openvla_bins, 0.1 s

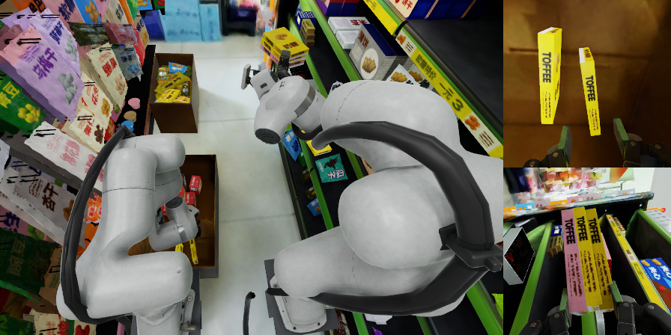R 111 -357 808, 21 -81 54, 6 -54 -84, 49. L -310 366 1207, -2 68 74, 96 -20 20, 57. Camera 1383, 6 -54 -84

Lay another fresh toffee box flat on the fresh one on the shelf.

128 128 128 128 128 128 30 128 129 130 128 128 128 163
